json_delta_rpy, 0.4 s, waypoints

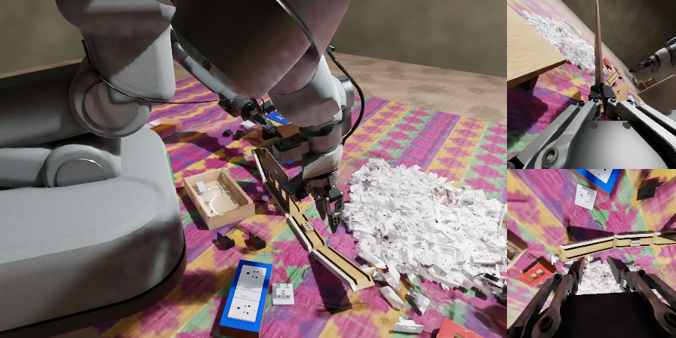R 343 -294 173, 21 0 -98, 0 100 0, 45. L 436 193 150, 34 -91 -23, -65 -40 65, 4. Camera -5 -793 663, 28 81 -51, 95 -32 0

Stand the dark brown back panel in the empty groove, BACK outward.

{"right": {"position": {"x": 0.1, "y": -0.3, "z": 0.0}, "rotation": {"roll": 0.2, "pitch": 0.2, "yaw": 0.5}}, "left": {"position": {"x": -4.8, "y": -14.0, "z": 2.7}, "rotation": {"roll": 7.7, "pitch": -5.6, "yaw": -8.2}, "grip": 0.00}}
